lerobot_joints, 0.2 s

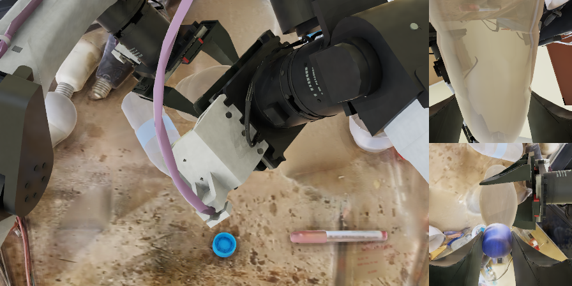R joints 25 80 87 -70 -11 -113, 305 -90 254, 34 36 -87, 55 67 49, 31. L joints -22 142 136 -87 53 -61, 359 -83 163, -33 -72 -60, 71 -61 34, 65. Camera -12 8 703, 49 -12 -86, -6 -99 10
{"right_j1.pos": 24.7, "right_j2.pos": 79.8, "right_j3.pos": 87.3, "right_j4.pos": -69.7, "right_j5.pos": -10.8, "right_j6.pos": -112.9, "right_grip.pos": 35, "left_j1.pos": -22.0, "left_j2.pos": 141.5, "left_j3.pos": 135.6, "left_j4.pos": -87.3, "left_j5.pos": 52.9, "left_j6.pos": -60.6, "left_grip.pos": 75}

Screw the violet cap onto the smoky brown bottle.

{"right_j1.pos": 24.7, "right_j2.pos": 80.0, "right_j3.pos": 86.9, "right_j4.pos": -68.8, "right_j5.pos": -11.4, "right_j6.pos": -109.0, "right_grip.pos": 28, "left_j1.pos": -22.0, "left_j2.pos": 142.1, "left_j3.pos": 136.6, "left_j4.pos": -88.3, "left_j5.pos": 53.6, "left_j6.pos": -60.0, "left_grip.pos": 28}
